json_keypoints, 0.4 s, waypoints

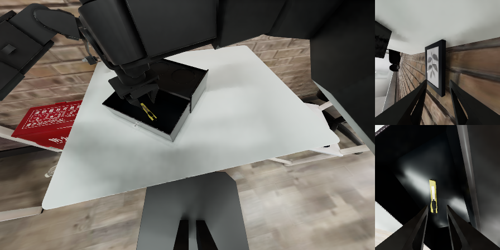R 442 156 49, 1 0 -100, 66 -75 1, 37. L 734 330 109, 61 -63 -48, 62 76 -21, 46. Base. Camera 218 24 299, 50 1 -87, 1 -100 -1
{"right": {"points": [439.9, 155.7, 168.8, 422.8, 177.3, 48.6, 460.3, 135.0, 49.0]}, "left": {"points": [660.4, 406.2, 166.2, 753.9, 355.3, 101.8, 713.3, 305.7, 115.4]}, "base": [0.0, 0.0, 0.000]}

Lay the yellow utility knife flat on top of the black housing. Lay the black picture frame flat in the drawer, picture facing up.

{"right": {"points": [437.9, 155.0, 163.8, 422.2, 176.7, 43.5, 459.7, 134.8, 44.2]}, "left": {"points": [664.9, 407.3, 158.7, 758.3, 356.3, 94.4, 718.0, 307.0, 107.9]}, "base": [-0.5, 0.4, 0.000]}
